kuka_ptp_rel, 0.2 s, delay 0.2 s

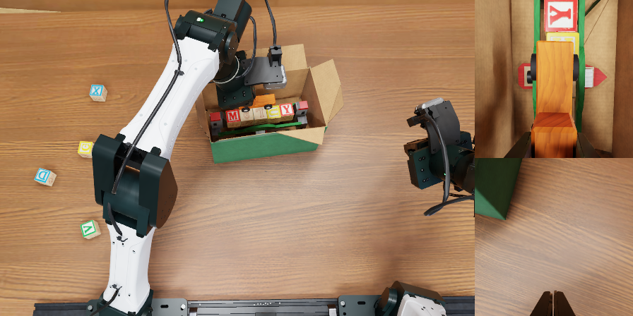R joints -15 65 57 -52 -21 -31, 282 -268 207, 55 20 -81, 35 -94 0, 0. L joints -23 128 122 -73 15 59, 421 24 153, 6 -32 -95, -99 -12 -2, 22. Camera 37 37 882, 33 1 -94, -2 -100 -1

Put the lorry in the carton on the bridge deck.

L: PTP_REL {A1 0.00, A2 -0.02, A3 -0.13, A4 0.07, A5 0.00, A6 0.00}
L: GRIP(5.9)
